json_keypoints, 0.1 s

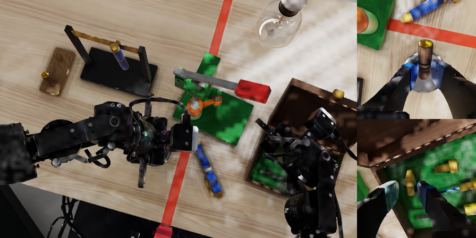R 308 -188 28, 27 6 -96, -46 -87 -18, 23. L 235 34 74, 8 -36 -93, -98 -20 0, 15. Camera 135 -21 818, 21 6 -98, 27 -96 0
{"right": {"points": [276.1, -195.2, 143.6, 317.8, -169.7, 31.9, 298.1, -206.8, 24.3]}, "left": {"points": [225.8, 77.4, 185.9, 217.8, 30.6, 74.3, 252.4, 37.8, 74.4]}}

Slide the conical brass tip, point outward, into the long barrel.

{"right": {"points": [276.1, -194.8, 135.6, 317.6, -169.3, 23.8, 297.4, -207.1, 16.1]}, "left": {"points": [225.8, 77.4, 185.9, 225.3, 32.2, 74.3, 244.9, 36.2, 74.4]}}
